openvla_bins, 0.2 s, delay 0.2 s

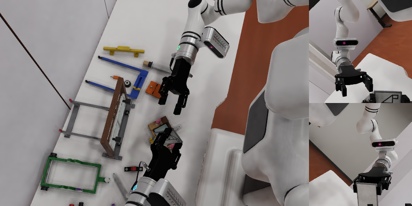R 43 5 800, -30 89 -35, -68 -45 -58, 54. L 46 96 776, 40 -66 64, 52 74 43, 47. Camera 949, 0 -37 -93

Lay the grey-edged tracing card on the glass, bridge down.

128 128 127 127 128 128 225 129 122 122 141 129 121 11
